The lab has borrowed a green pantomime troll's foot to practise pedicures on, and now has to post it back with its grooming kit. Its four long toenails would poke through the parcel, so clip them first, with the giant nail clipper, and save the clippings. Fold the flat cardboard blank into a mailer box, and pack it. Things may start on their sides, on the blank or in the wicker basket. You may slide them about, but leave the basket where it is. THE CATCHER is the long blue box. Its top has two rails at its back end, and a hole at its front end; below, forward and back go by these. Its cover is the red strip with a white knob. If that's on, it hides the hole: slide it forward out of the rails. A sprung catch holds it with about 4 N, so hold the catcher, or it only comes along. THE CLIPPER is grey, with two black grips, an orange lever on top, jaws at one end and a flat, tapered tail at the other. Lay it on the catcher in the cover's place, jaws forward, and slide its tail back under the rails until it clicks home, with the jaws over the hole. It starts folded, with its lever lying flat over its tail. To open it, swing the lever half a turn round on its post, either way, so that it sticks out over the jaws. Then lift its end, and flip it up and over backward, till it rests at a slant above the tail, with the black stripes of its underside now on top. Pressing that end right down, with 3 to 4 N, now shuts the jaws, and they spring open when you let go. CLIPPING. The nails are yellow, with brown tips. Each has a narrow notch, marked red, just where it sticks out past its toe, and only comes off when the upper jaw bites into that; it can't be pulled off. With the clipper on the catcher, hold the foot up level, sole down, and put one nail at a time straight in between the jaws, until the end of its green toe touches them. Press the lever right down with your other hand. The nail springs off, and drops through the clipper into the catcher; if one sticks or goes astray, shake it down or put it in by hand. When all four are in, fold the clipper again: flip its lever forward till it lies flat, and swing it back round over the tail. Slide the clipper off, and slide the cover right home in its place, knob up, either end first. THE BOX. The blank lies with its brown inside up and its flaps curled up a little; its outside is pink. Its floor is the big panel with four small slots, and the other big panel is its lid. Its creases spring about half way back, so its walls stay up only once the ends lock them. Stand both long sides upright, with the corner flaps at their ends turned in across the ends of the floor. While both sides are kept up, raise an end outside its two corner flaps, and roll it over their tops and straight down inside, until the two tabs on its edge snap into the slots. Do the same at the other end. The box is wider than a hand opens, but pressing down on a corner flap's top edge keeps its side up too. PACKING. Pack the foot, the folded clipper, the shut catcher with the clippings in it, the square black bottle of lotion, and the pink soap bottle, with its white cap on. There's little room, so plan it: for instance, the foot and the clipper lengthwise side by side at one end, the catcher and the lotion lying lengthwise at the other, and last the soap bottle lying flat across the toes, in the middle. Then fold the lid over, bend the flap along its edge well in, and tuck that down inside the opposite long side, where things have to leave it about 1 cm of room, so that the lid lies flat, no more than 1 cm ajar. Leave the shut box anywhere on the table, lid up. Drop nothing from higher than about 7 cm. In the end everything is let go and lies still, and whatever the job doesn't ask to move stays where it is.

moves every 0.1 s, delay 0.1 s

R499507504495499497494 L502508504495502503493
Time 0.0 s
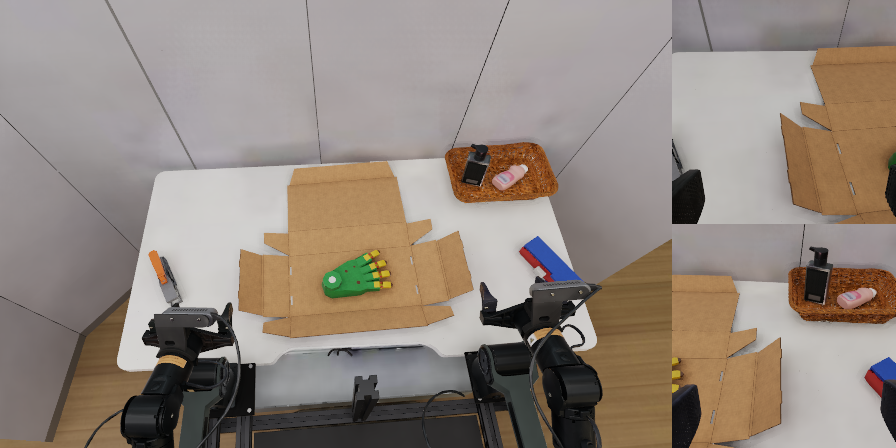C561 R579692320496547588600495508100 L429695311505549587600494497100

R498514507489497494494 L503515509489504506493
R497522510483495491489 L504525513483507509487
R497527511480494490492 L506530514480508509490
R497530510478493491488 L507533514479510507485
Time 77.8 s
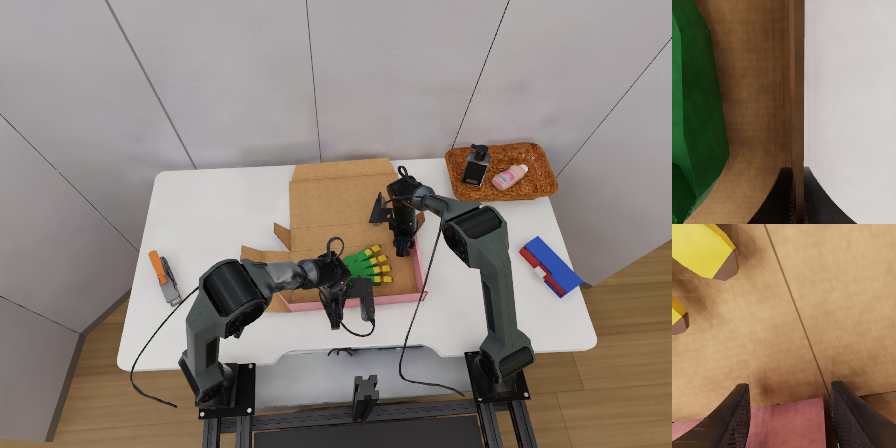C561 R542761372514597482527514595044 L491755329496600501507502400002

R502501499501503499500 L499501499
R502501500501504499500 L499501499
R502502500500504498500 L498501499
R502501500500504498500 L498501500
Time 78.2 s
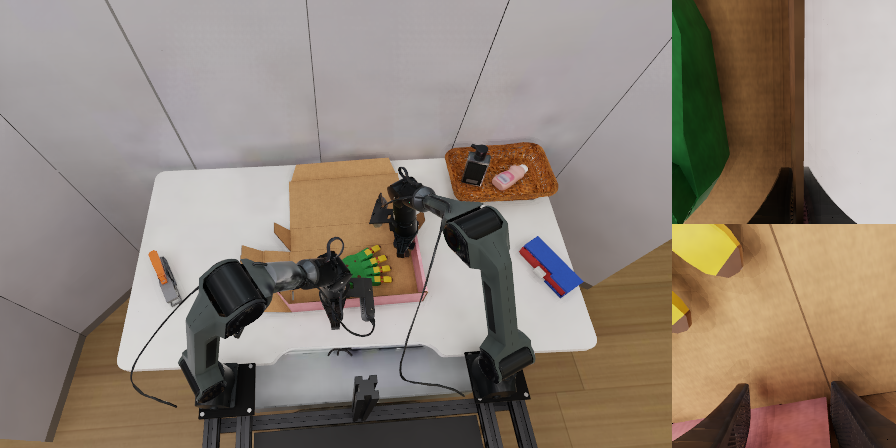C561 R542761371514597482527514595044 L491755329496600501507502400002

R502501500500504498500 L498501500
R502501500500503498500 L498501499
R502502500500503498500 L499501499
R502502500500504498500
R502501500500504499500 L498502499
R502501500500503499500 L498501500
R502501500500503498500 L498501500
R502501500500504498500 L499501499
R502501500500504498500 L499501499
R502502500500504498500 L498501500
R502501500500503499500 L498501500
R502501500500504499500 L498501499
R502502500500504498500 L499501499
R502501500500504498500 L499501499
R502501500500504498500 L498501500
R502502500500503498500 L498501500
R502501500500503499500 L498501500
R502501500500504499500 L499501499
R502501500500504498500 L499501499
R502502500500504498500 L499501499
R502501500500504498500 L499501499
R502501498500503498500 L498501500
R502501497500503498500 L498501500499499501498
R501501495500504499500 L499501500
R500500494500504499500 L500501500499498501498
R499500492500504498500 L501501502
R498500491499504498500 L502501502500497500498
R497501490499504498500 L502501503500496500498
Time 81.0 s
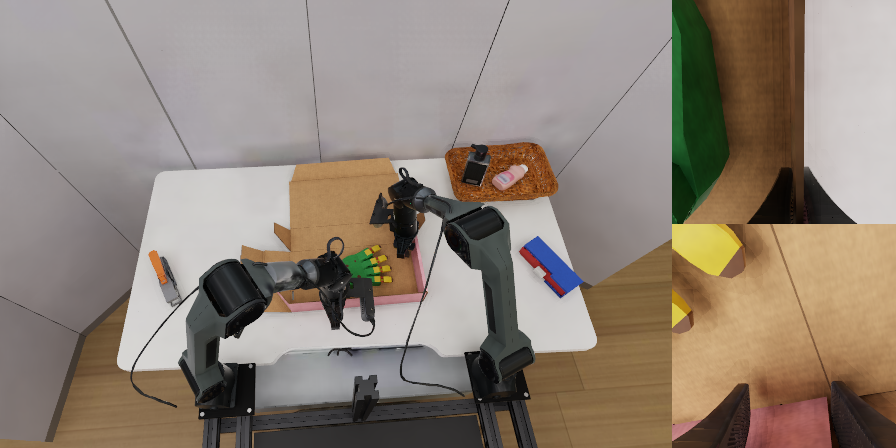C561 R542761371513598483527513595044 L491755329496600502507502400002

R496501489499503498500 L503501504500496500498
R495501488499503498500 L503501505500495500498
R494501487498503498500 L504501505499494500498
R495501487498504498500 L504501505500494500498
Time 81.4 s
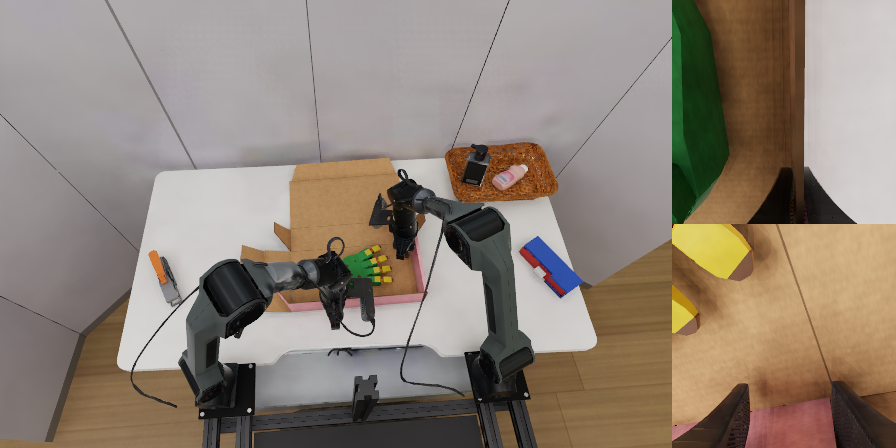C561 R542761371514598485526511596045 L491755329496600501507502400002

R495501487497504498500 L504501505500495500498
R495501488497504498500 L503501505500495500498
R495502487497504498500 L503501505500495500498
R495502487497504498500 L503501505500495499498
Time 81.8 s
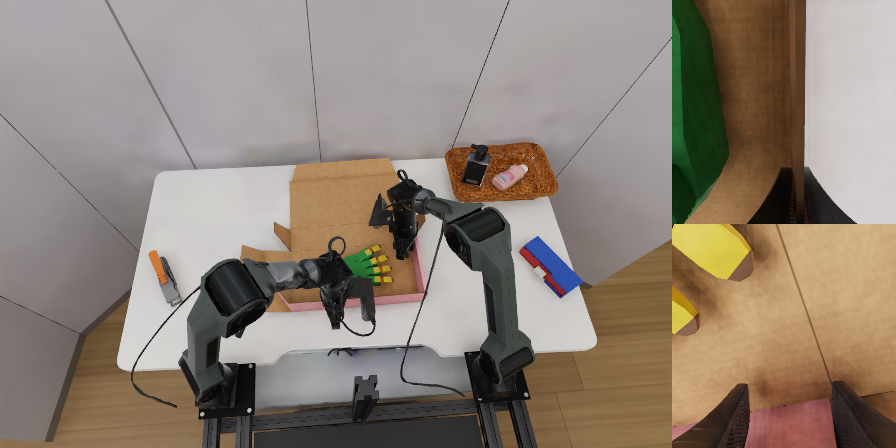C561 R542761371514598486527510596045 L491755329495600501507501400002

R495502487497504498500 L503501505500495499498
R495502487497504498500 L503501505500495499498
R495501487497504498500 L503501504500495499498
R496501488497503499500 L503501504500494499498
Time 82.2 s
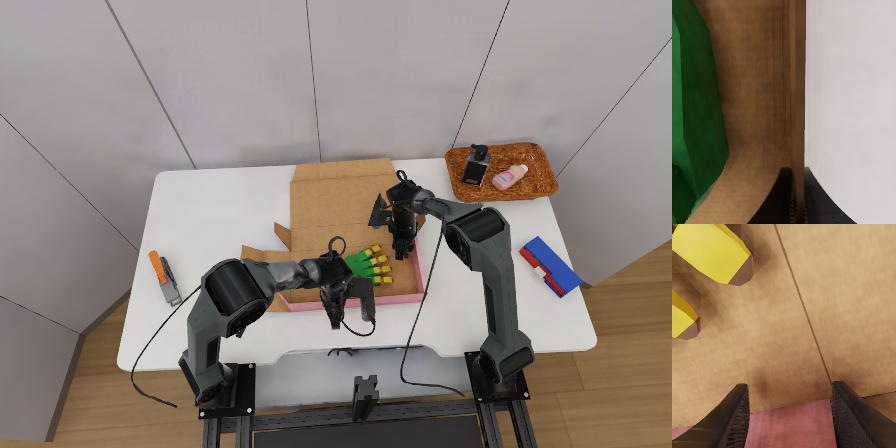C561 R541760371514598486527510596045 L491755329495600501507501400002

R497502489496502499500 L503501505500494499498
R499502492497503499500 L503501505500494499498
R500502493497503499500 L503501505500494499498
R500502493497503499500 L503501505500494499498
R500502492497503499500 L503501505500494499498
R500502493497503499500 L503501505500494499498
R500502493497503499500 L503501505500494499498
R500502492497503499500 L503501505500494499498
R500502493497503499500 L503501505500494499498
R500502493497503499500 L503501505500494499498
R500502493497503499500 L503501505500494499498
R500502493497503499500 L503501505500494499498
R500502493497503499500 L503501505500494499498
R500502493497503499500 L503501505500494499498
R498499497498502499500 L501500503500496500498
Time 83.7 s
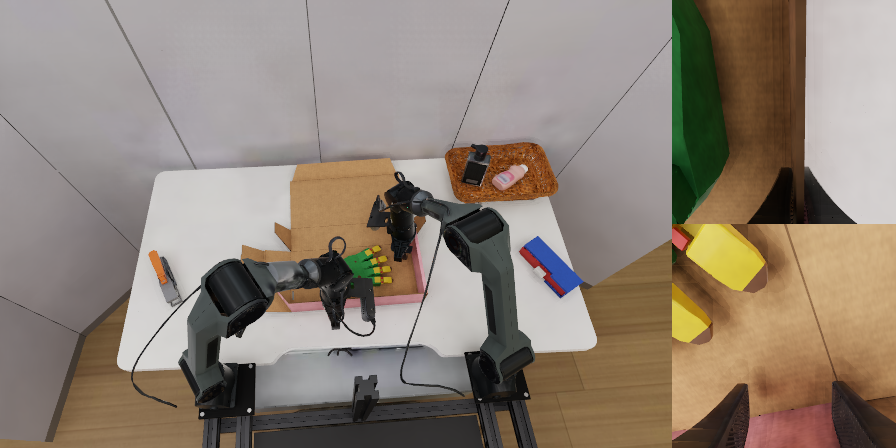C561 R540760369514598486528510596045 L491755329495600501506501400002

R497496501 L499499501499498500498
R495493505499500500500 L499499497499499501498
R493491509 L499498494
R495493507501498499500 L503498488
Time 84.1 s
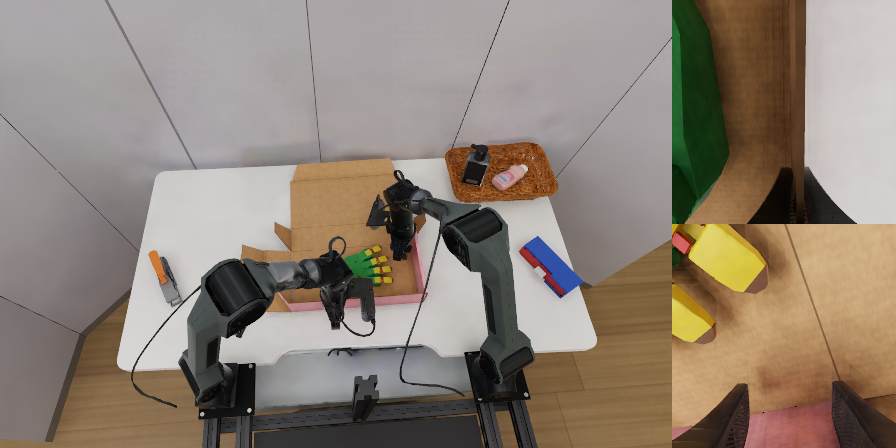C561 R540759369515597483529512595045 L491755329495600501506501400002

R499496504502498498500 L505499483
R504500498501498495500 L508499477
R508501494501499493500 L510499475
R511501490500499492500 L511499473
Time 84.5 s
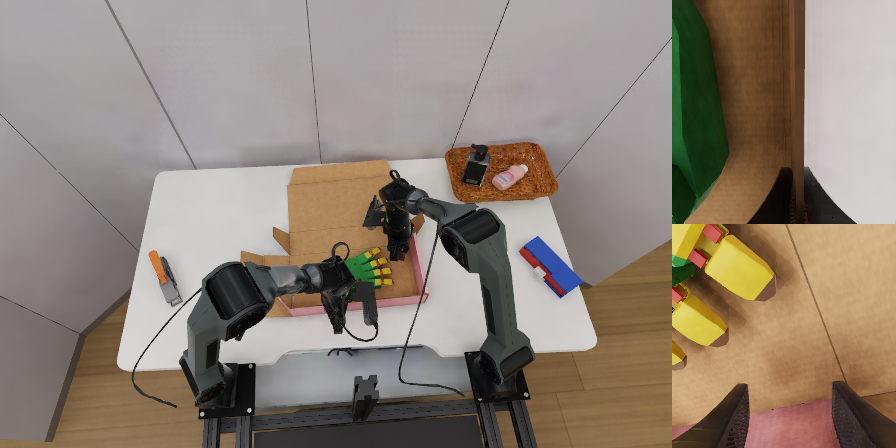C561 R538758367517597481529514595045 L492755326494600502509502400002

R512501490500499492500 L512499473
R512500491500498492500 L512499474
R511499492501498492500 L512499475
R509498497502498494500 L509499481
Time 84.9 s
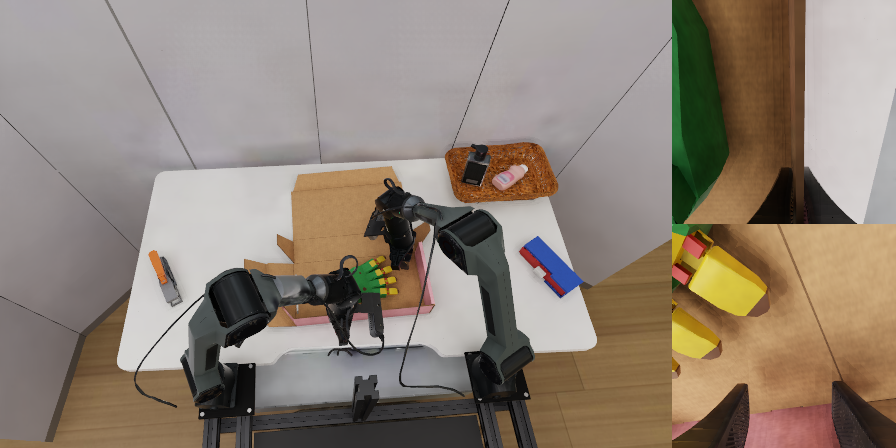C561 R541759361526594477531515594045 L495755320493600502508503400002

R508498499502498495500 L507499487
R508499500502498496500 L505500491
R507499502503498497500 L505500492
R508500504503498498500 L505501492
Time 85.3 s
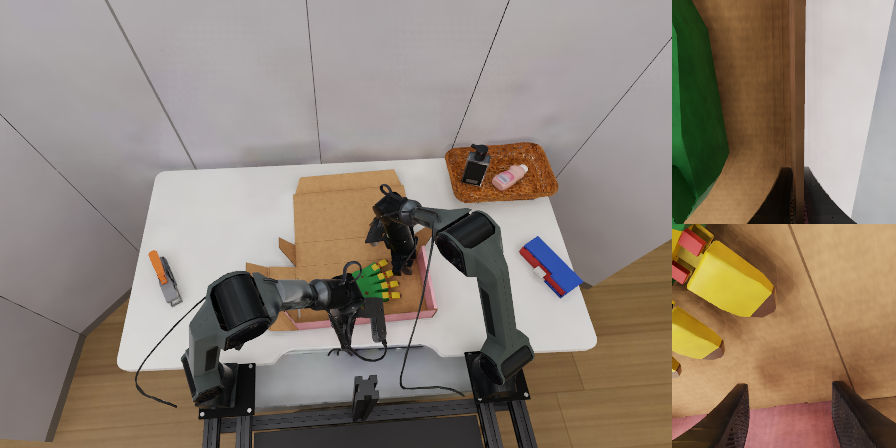C561 R543760357531592475532514594045 L496755318493600502508503400002

R509500507503498499500 L505501492
R509501508503498499500 L504501492
R509502510503498500500 L504501492
R510503510503498500500 L504501492
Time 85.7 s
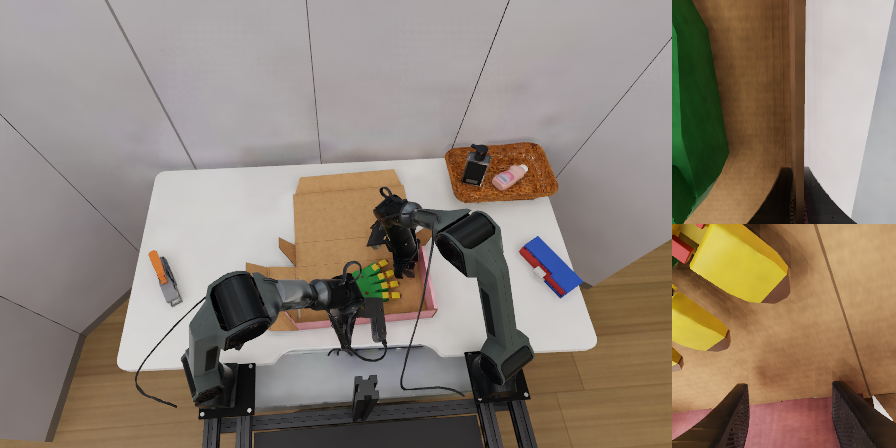C561 R545760355533591475532515594045 L496755318493600502508503400002

R510504510503498500500 L504501492
R508503511504498501500 L504501492
R507502512504498501500 L504501492
R507502512504498501500 L504501492
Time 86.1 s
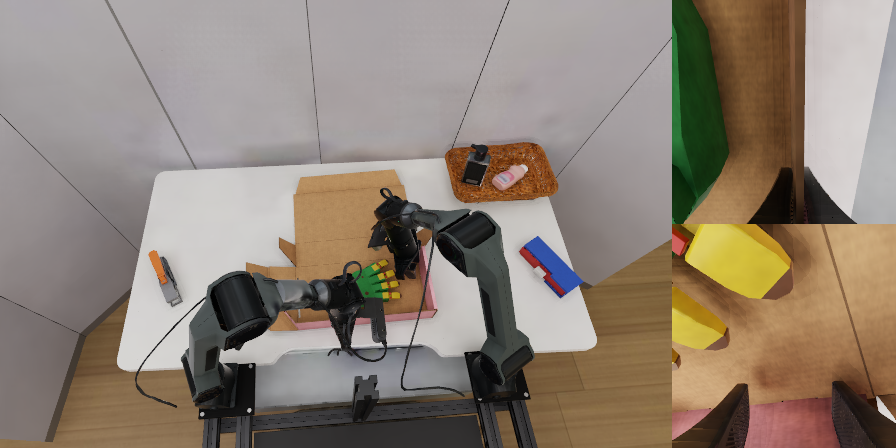C561 R546760355534591474532515594045 L496755318493600502508503400002

R507501512504498501500 L504501492
R507501512504498501500 L503501493
R507501512504498500500 L503501493
R506501513504498501500 L503501493
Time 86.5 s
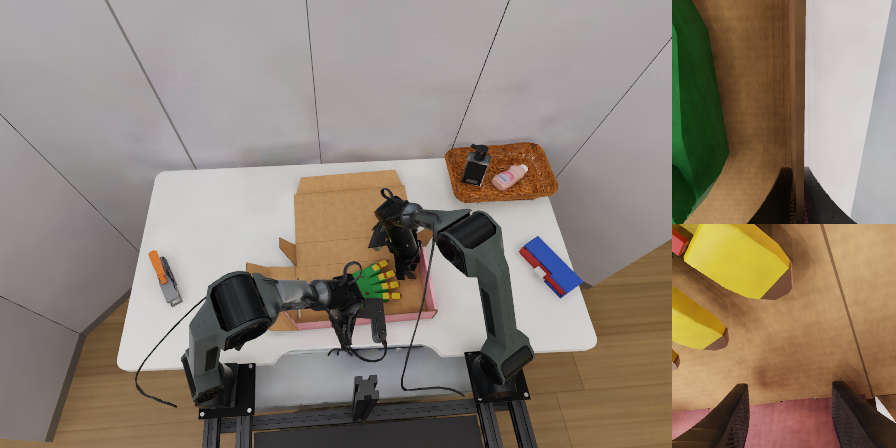C561 R546760355534591474532515594045 L496755318493600502508503400002

R506501513504498501500 L503501493
R506501513504498501500 L503501493
R506501513504498501500 L503501494
R506501513504498501500 L503501494
R506501512504499500500 L503501494
R505501509 L503501494
R504501506 L503501494
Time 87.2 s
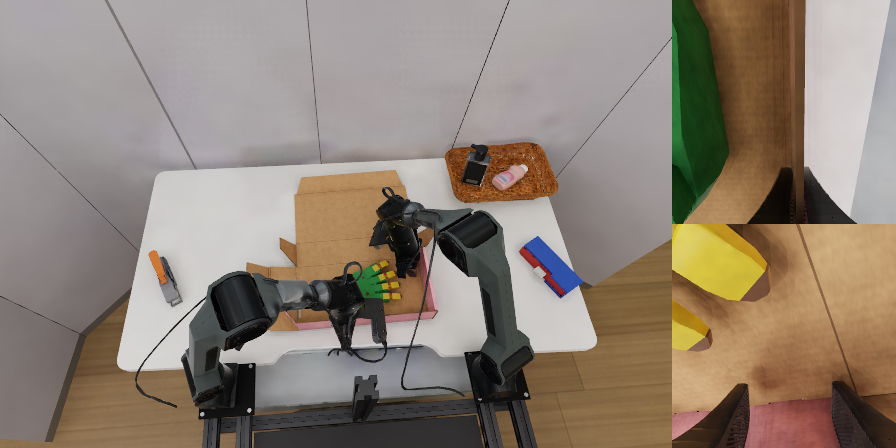C561 R546761357533591477530513594045 L496755317493600502507503400002

R503500503 L502501495
R502500502 L502501495
L502501495
L502501495
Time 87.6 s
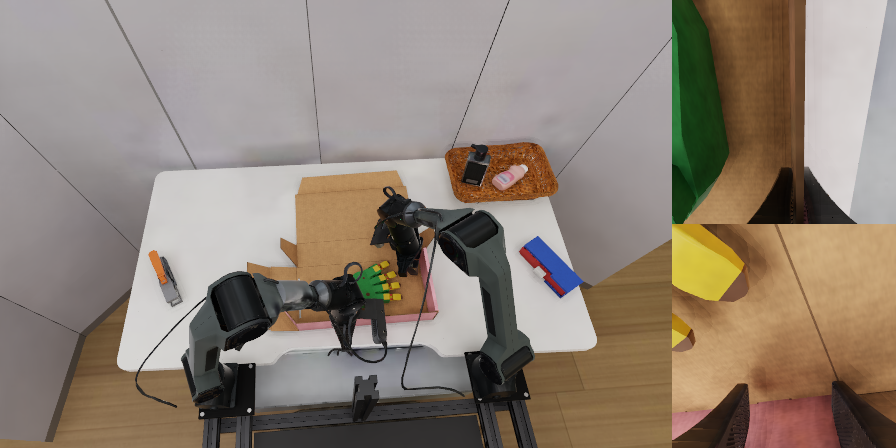C561 R547761358533592478530512595045 L496755317493600502507503400002

L502501495
R500500503 L500501496
R499500505 L499501497499500500498
R498500507500499500500 L497501498
R497500507 L496501498499500501498
R499500504 L496501498
R501500502 L496501498
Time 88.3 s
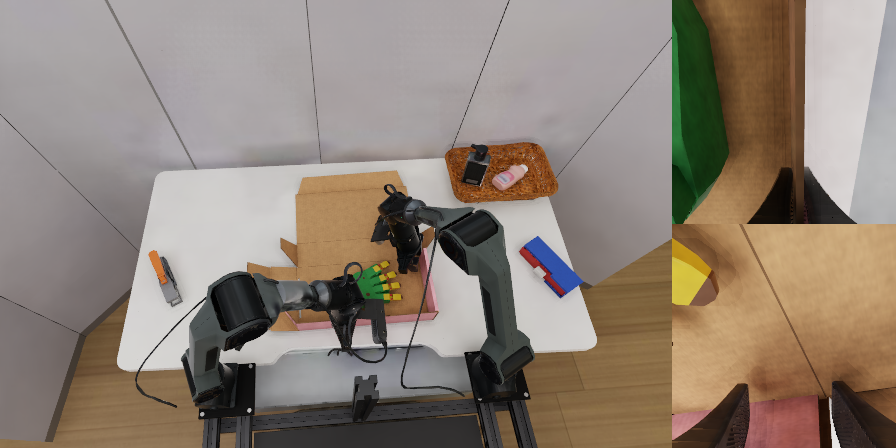C561 R547761360533592479530510595045 L496755317493600502507503400002

R502500500 L496501498
R503500499 L497501498
L497501498
L497501498
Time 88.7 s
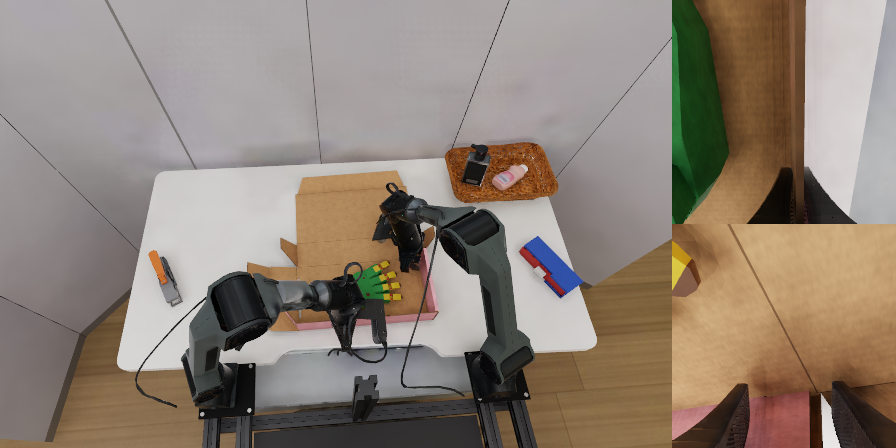C561 R549761361533592479530510595045 L496755317493600502507503400002

R498500496 L497501498
R498500493 L497501498
R499500492 L497501498
R500500491 L497501498
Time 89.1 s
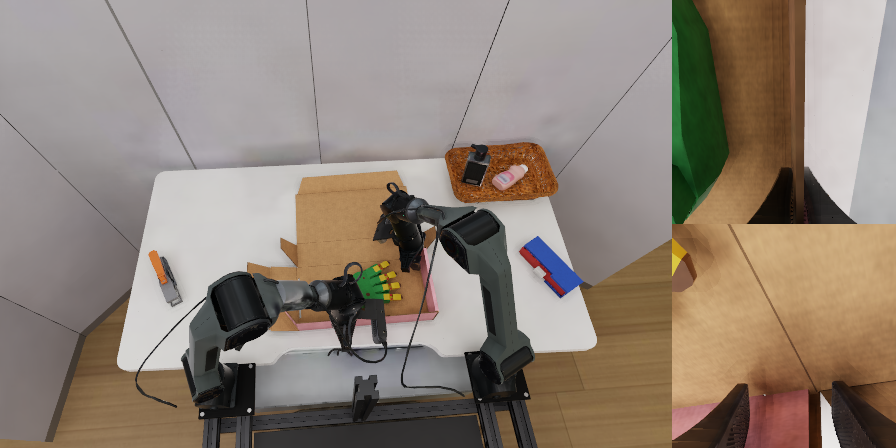C561 R549761361533592479530511595045 L496755317493600502507503400002

R501500493 L497501498
R501500495 L497501498
R501500498 L497501499
R502500498 L497501499
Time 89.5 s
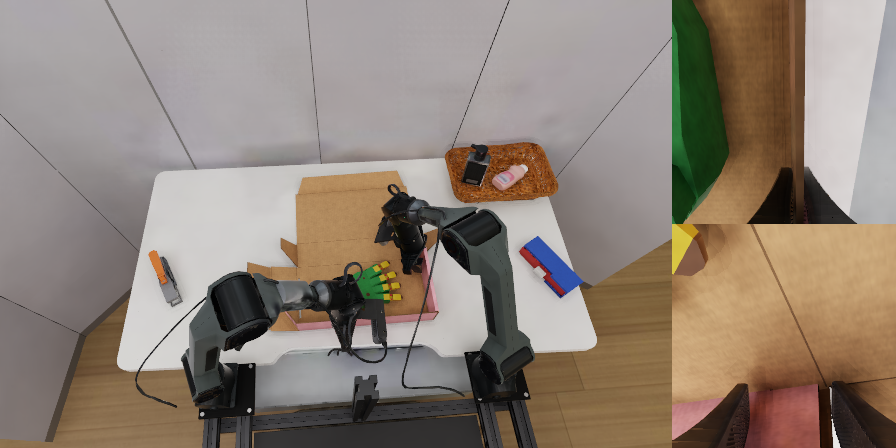C561 R550761360534592478530511595045 L496755317493600502507503400002

R501500497 L497501499
R501500497 L497501498
R501500498 L497501499
R500500498 L497501499
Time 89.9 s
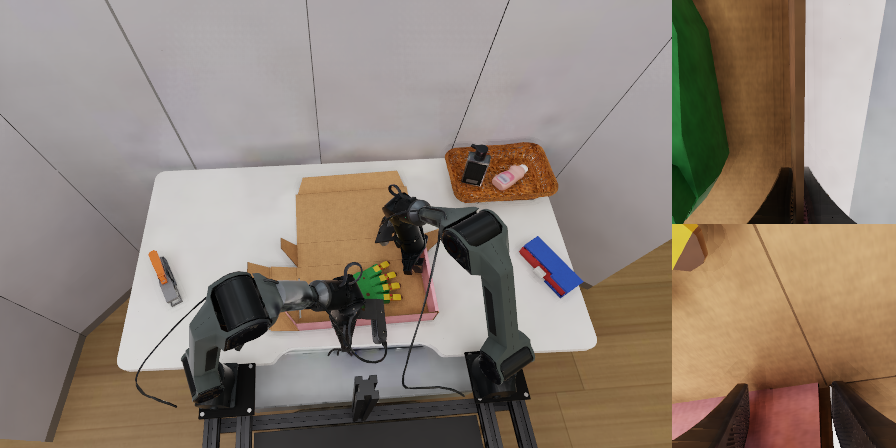C561 R550761359534592479530511595045 L496755317493600502507503400002

L497501499
L497501499
R500500498 L497501499
R500500498 L497501499
L497501499
L497501499
L497501499
L497501499
L497501499
L497501499
R498500499 L497501499
R497500498 L497501499
R497500497 L497501499
R496500496 L497501499
R496500496 L497501499
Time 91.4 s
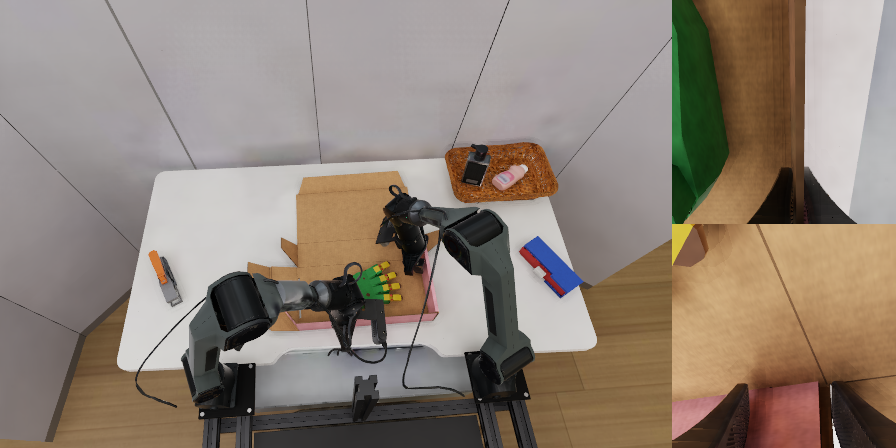C561 R551761359534592479529511595045 L496755317493600502506503400002

R495500496 L497501499
R495500496 L497501499
R494500497 L498501499
R494500497 L497501500
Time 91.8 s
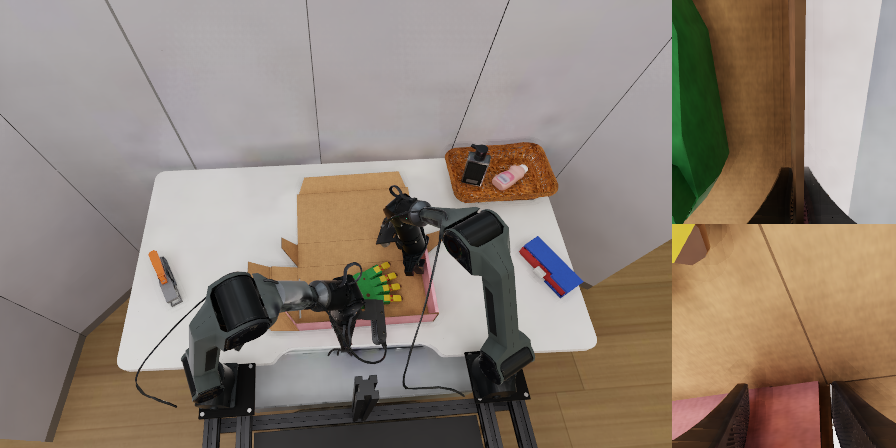C561 R551761358534592478529512595045 L496755317493600502506502400002

R494500497 L497501500
R494500497 L498501500
R494500497 L498501500
R494500497 L498501500
R495500498 L498501500
R496500498 L498501500
R496500498 L498501500
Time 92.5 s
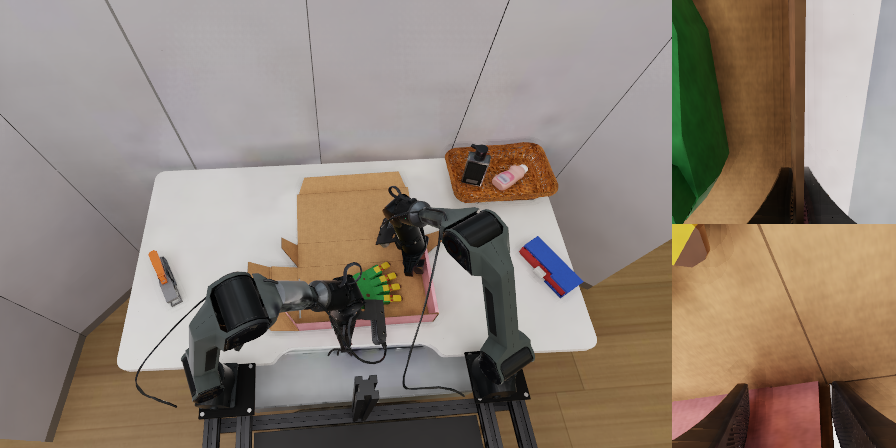C561 R551761358534592479529511595045 L496755317493600502506502400002

R496500498 L498501500
R497500500 L498501500
R498500502499501501500 L498501500
R498500503 L498501500
R498500505 L498501500
R497500504 L498501500
R497500503 L498501500
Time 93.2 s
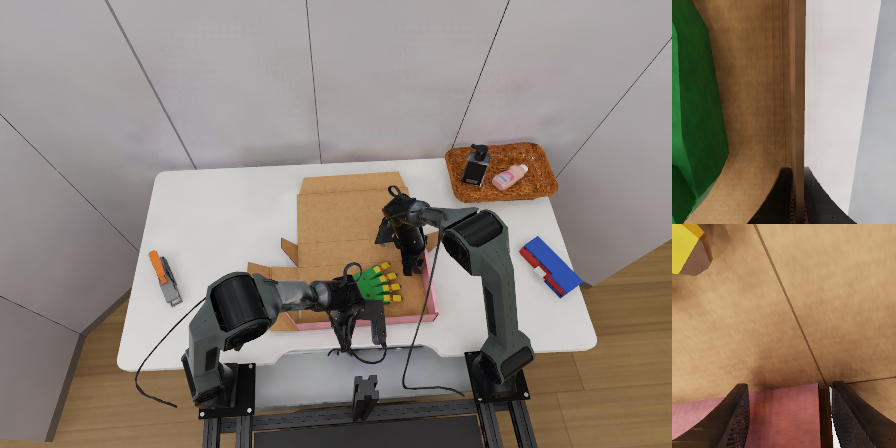C561 R550761359533592479530511595045 L496755317493600502506502400002

R497500503 L498501500
R497501503 L498501500
R498501503 L498501500
R500501503 L498501500
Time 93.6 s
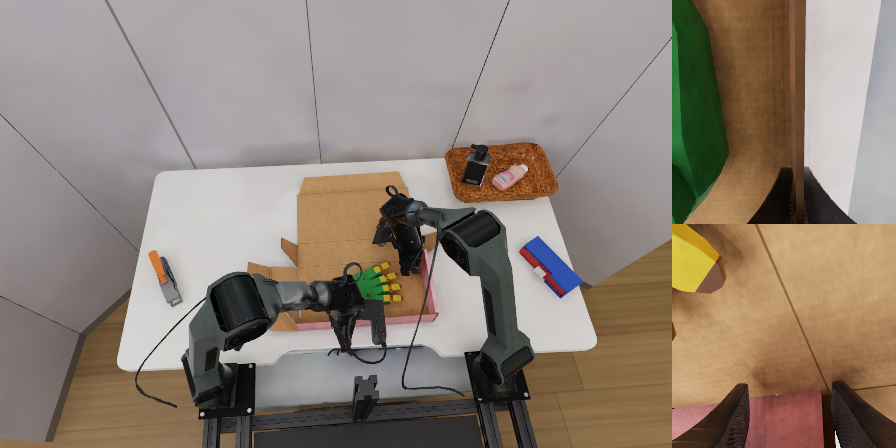C561 R548761358533592478530512595045 L496755317493600502506502400002

R501500502 L498501500
R502500501 L498501500
R502500499 L498501500
R503500498 L498501500
R503500499 L498501500
R503500501 L498501500
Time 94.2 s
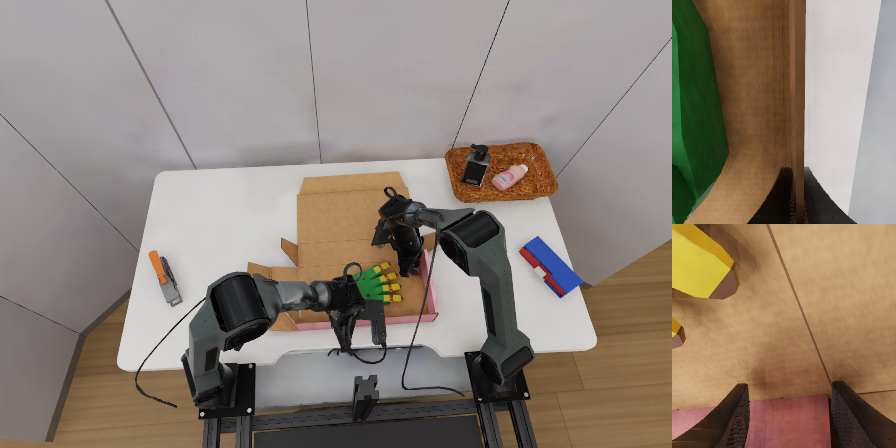C561 R548761358534592478529512595045 L496755317493600502506502400002

R502500502 L498501500
R502500502 L498501500
R502500502 L498501500
R503500502 L498501500
R503500502 L498501500
R503500502 L498501500
R502500502 L498501500
R503500502 L498501500
R502500502 L498501500
R502500502 L498501500
R502500502 L498501500
R502500502 L498501500
R502500502 L498501500
R502500501 L498501500
L498501500
R502500501 L498501500
R504500501 L498501500
R505500500 L498501500
R505500500 L498501500
R505500500 L498501500
R505500500 L498501500
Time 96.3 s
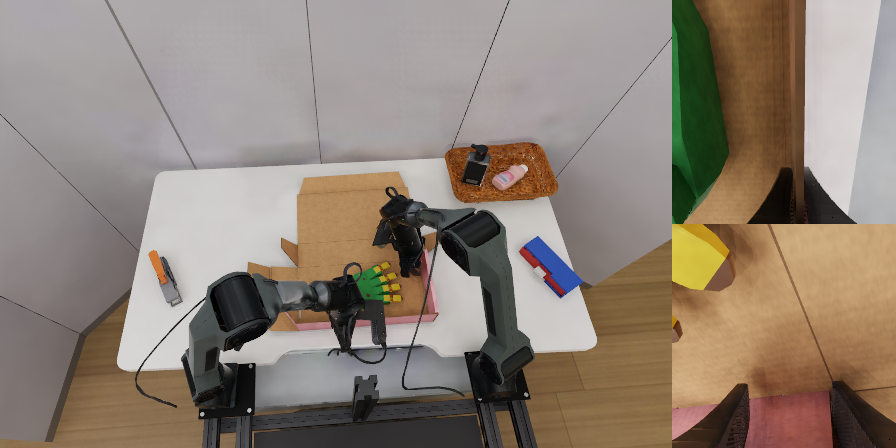C561 R549761357534591477530512595045 L496755317493600502506502400002

R504500501 L498501500
R504500501 L498501500
R504500500 L498501500
R504500500 L498501500
R504500501 L498501500
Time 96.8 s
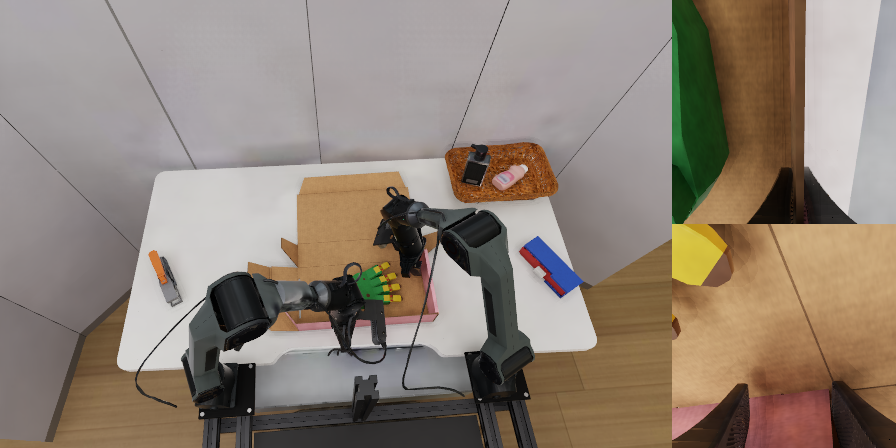C561 R549761357533592478530512595045 L496755317493600502506502400002

R503500500 L498501500
R503500500 L498501500
R504500500 L498501500
R504500500 L498501500
R504500500 L498501500
R504500501 L498501500
R504500500 L498501500
R503500500 L498501500
R503500500 L498501500
R503500500 L498501500
R503499500 L498501500
R503499500 L498501500
R503500500 L498501500
R503500500 L498501500
R503500500 L498501500
R503500500 L498501500
R503500500
R503499500 L498501500
R503499499 L498501500500498501498
R503500497 L498501501
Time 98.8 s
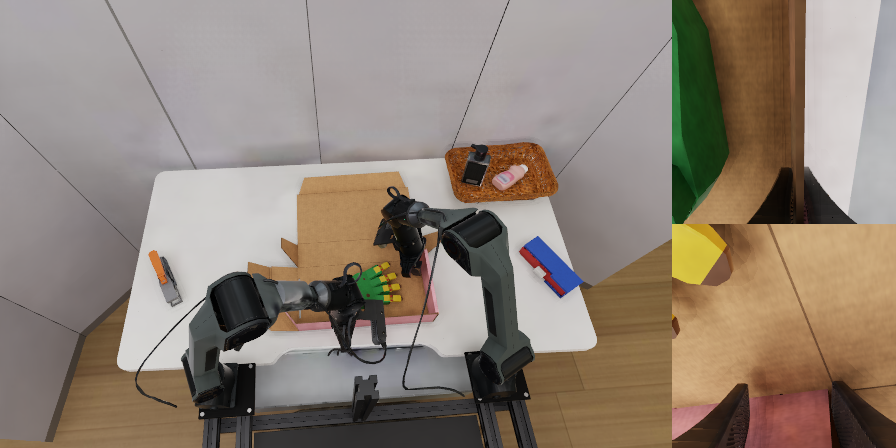C561 R549761357533592478530512595045 L496755317493600502506502400002

R503500495 L498501501499497501498
R502499494 L498501502499497501498
R501499492 L499501502499496501498
R499500492 L500501502499496501498
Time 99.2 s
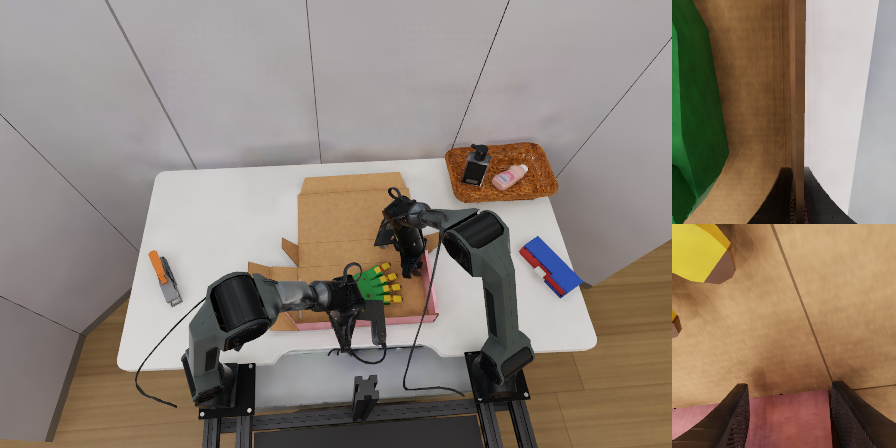C561 R549761357532592478530512595045 L496755317493600502505502400002

R497499491 L500501504500495501498
R495499490 L501501504500494501498
R495500489 L502501505500494501498
R493499487 L503501506500493501498
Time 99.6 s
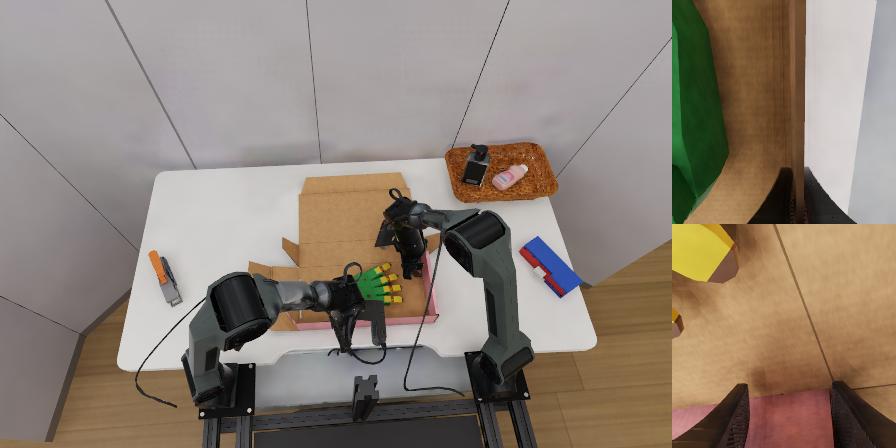C561 R550761356532593479530511595045 L496755317493600502504502400002

R494499488 L502501506500493501498
R494499488 L502501506500493500498
R494499488497500498500 L502501506500493500498
R494499488497500498500 L502501506500493500498
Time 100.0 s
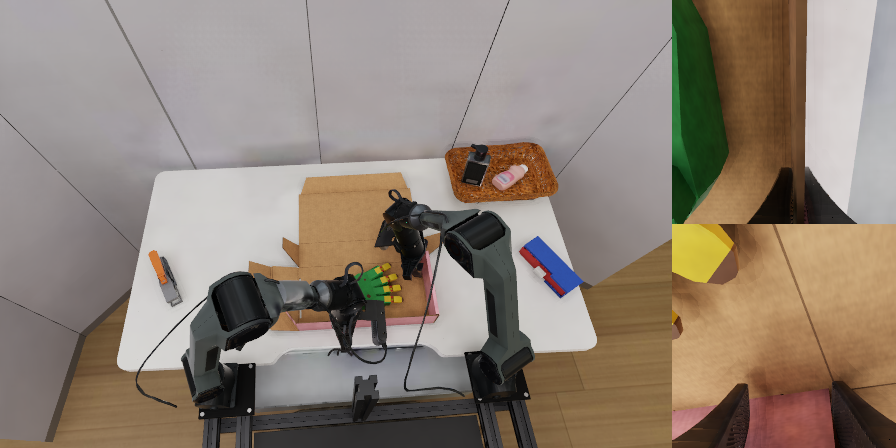C561 R550761356532593480530510595045 L496755317492600501505502400002

R494499488497500498500 L502501506500493500498
R494499488497500498500 L503501506500493500498
R494499488497499499500 L502501506500493500498
R494499488497499499500 L502501506500493500498
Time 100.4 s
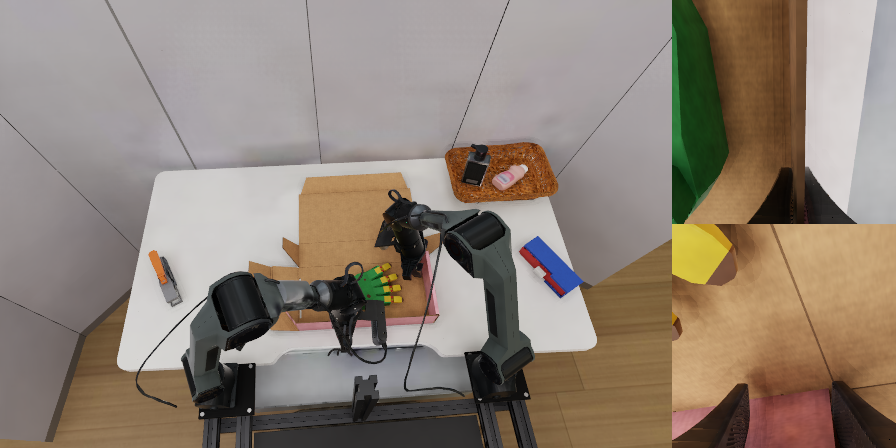C561 R550761356532593480531509595045 L496755317492600501505501400002

R492499487497499498500 L503501507500493500498
R490499485496499498500 L505501508500492500498
R489499484496499498500 L506501509500492500498
R487498482495499498500 L507501510500491499498
R485498481495499498500 L507501511501490499498
R484499479494500498500 L507501512501490498498
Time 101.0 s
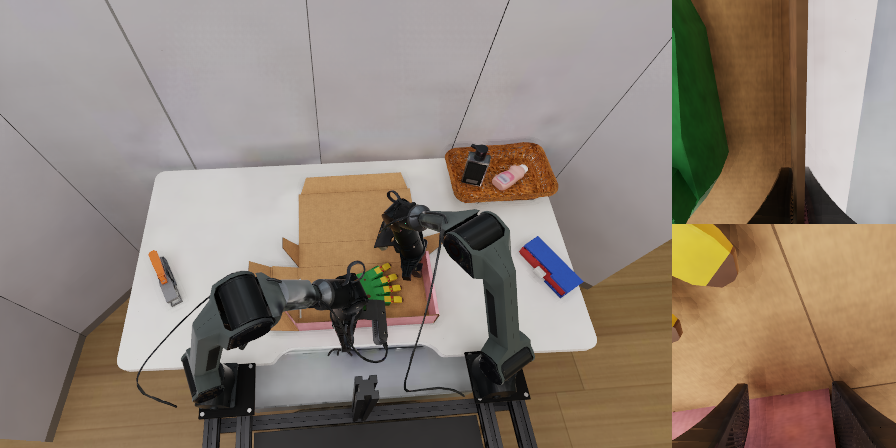C561 R549761356533592481531508595045 L496755317490600500505500400002

R482499478494500498500 L509501513501489498498
R481499477493500499500 L510501515502489498498
R479499476493500499500 L511501516502489497498
R478498474493500499500 L512501517502488497498
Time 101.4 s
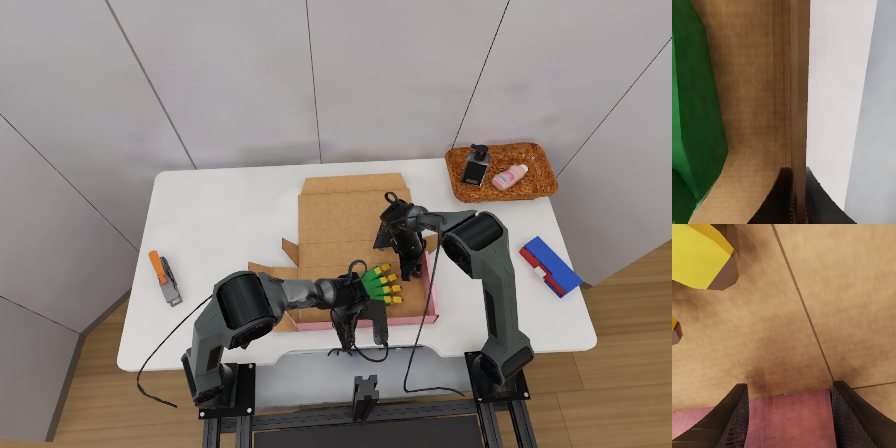C561 R549761356535592481531508595045 L496755316488599499505499400002

R478498475493500499500 L512501517503488496498
R479498476493500500500 L513501518503488495498
R480498477493500500500 L514501518503489494498
R480497477493500500500 L515501518504489494498
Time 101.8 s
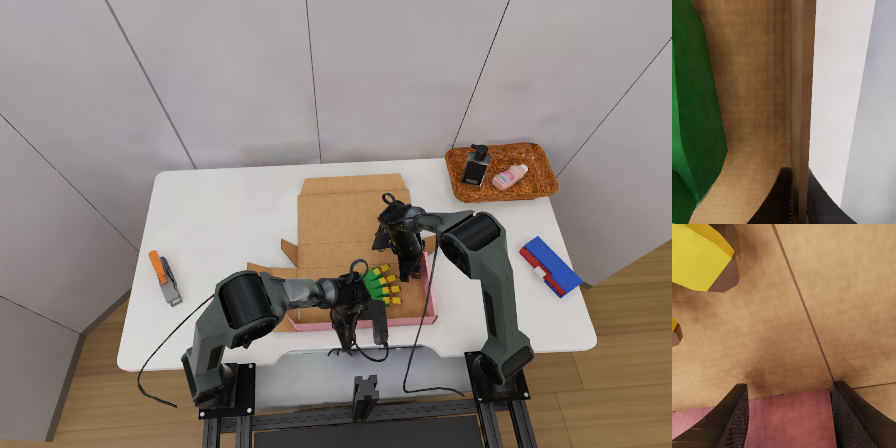C561 R549761355536591481531508595046 L495755316486599497506498400003

R481497477493500500500 L515501518504489494498
R481497477493500500500 L515501518504489494498
R481498477493500501500 L515501519504489494498
R480497477494500501500 L515501519504489494498
R483498479494500501500 L513501516504490492498
R485498480494500501500 L511501514504491490498
R487498482495500502500 L509501513504491489498
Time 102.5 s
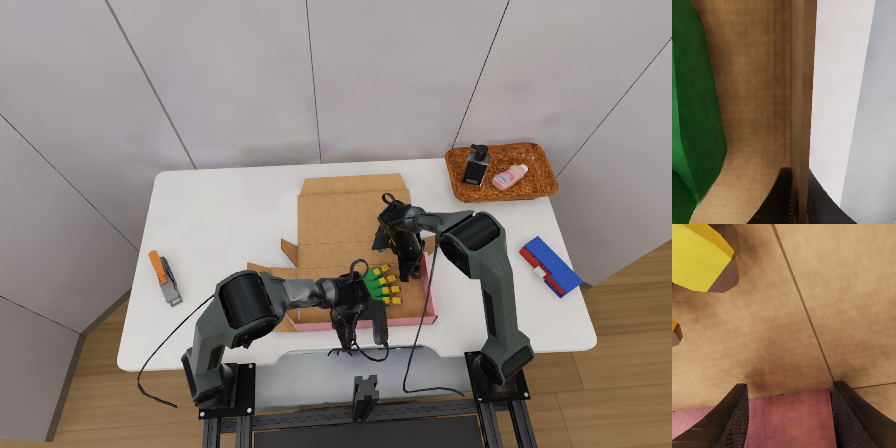C561 R548761355536591481531508595046 L495755316486599497505498400003

R490498484495500502500 L508501511504492488498
R493499487496500502500 L509501512504492488498
R496499490496500502500 L510500512503491488498
R495499490497500502500 L511501512503490486498
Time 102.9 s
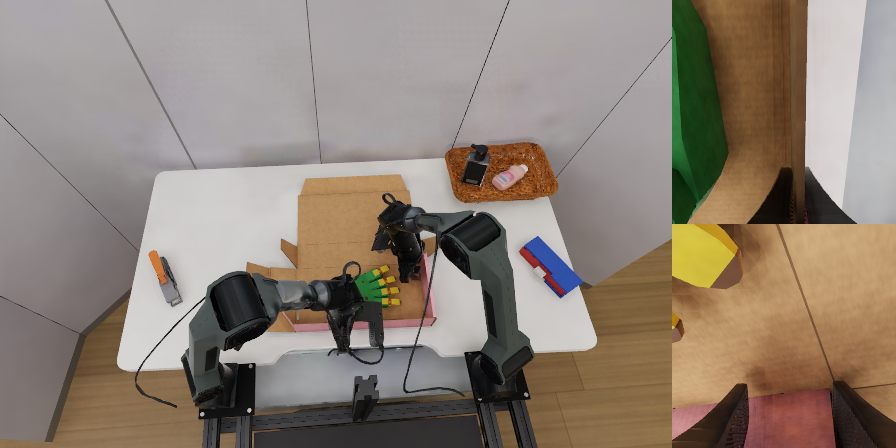C561 R548761354535591479530510595046 L494756315492600499503499400002

R495499490497500501500 L511501512503490483498
R495499491497501500500 L512500512503490481498
R494499491497501500500 L512500512503490480498
R494500490497501500500 L512500512502490480498
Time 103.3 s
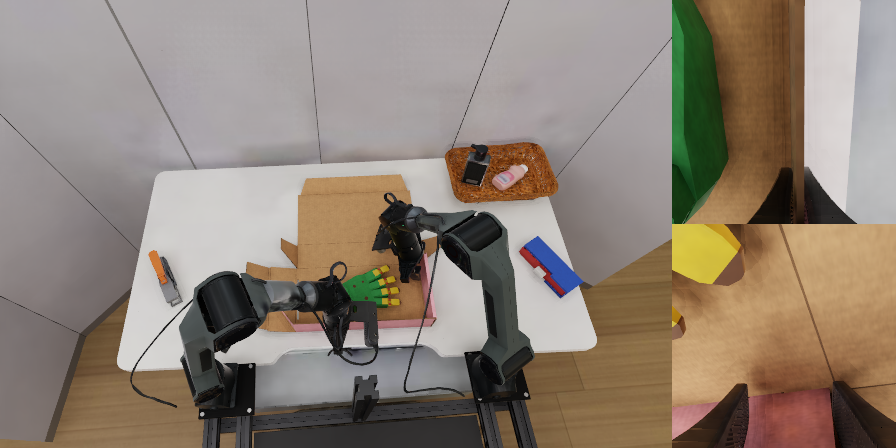C561 R548761354534592479530510595046 L494756315504600500503500400002

R495500491497501500500 L513500512502490480498
R495500491497501500500 L513500512502490481498
R494499491497501500500 L513499512502490482498
R494500491497500500500 L513499512502490485498
